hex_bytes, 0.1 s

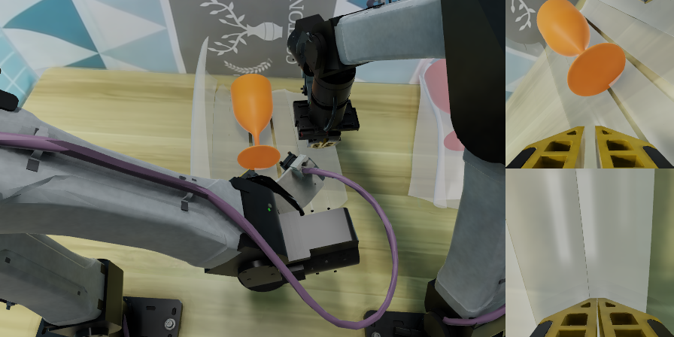R 107 533 407, 1 100 8, 100 -1 5, 0. L -14 462 275, -7 50 86, 64 68 -35, 6. Camera 551, -3 83 55, 100 3 0

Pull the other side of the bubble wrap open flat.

7FB7FE801800800800FFF82B7EC7FF7AF78375EFE7
